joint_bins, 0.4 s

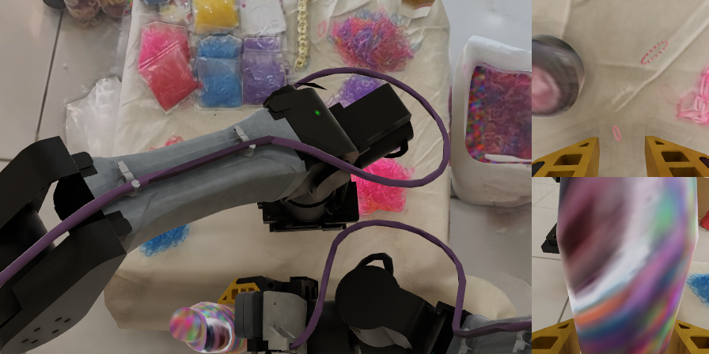R joints 66 100 18 61 -24 -13, 90 57 288, -2 95 -32, 100 5 7, 47. L joints -55 120 88 -56 1 -60, 227 -18 249, 0 -3 -100, 9 -100 3, 26. Camera 1 3 1080, 31 3 -95, 6 -100 -1

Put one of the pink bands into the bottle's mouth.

128 128 128 128 128 128 10 128 134 127 129 129 128 71
